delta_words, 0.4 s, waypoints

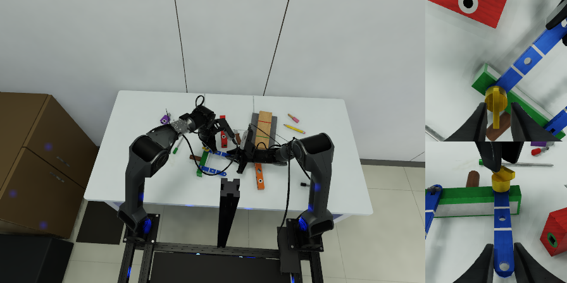R 65 968 482, -85 46 26, 30 1 95, 18. L -29 924 511, 1 100 -1, 41 -1 -91, 21. Camera 1016, -1 87 49, 100 1 0

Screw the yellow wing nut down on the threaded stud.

R right 0 tipaway 0 close 18 L left 3 down 15 cw 1 tipleft 1 close 2
